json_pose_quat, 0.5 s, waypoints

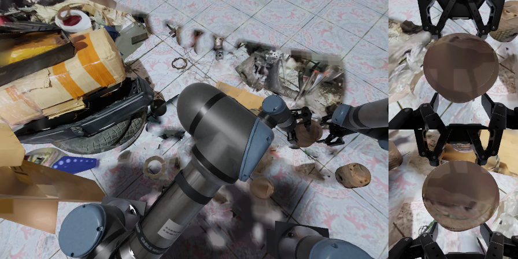R 480 -466 87, -4 56 -83, 100 6 -1, 74. L 475 -364 92, 3 -56 -83, -100 -7 1, 74. Camera 78 1 1002, 37 11 -92, 13 -99 -7
{"right": {"position": [0.480, -0.466, 0.087], "rotation": [0.218, -0.658, -0.693, -0.198], "gripper": 0.074}, "left": {"position": [0.475, -0.364, 0.092], "rotation": [0.205, 0.700, -0.652, 0.209], "gripper": 0.074}}

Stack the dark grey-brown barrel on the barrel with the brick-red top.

{"right": {"position": [0.511, -0.262, 0.162], "rotation": [0.254, -0.527, -0.795, -0.162]}, "left": {"position": [0.477, -0.177, 0.173], "rotation": [0.166, 0.797, -0.525, 0.249]}}
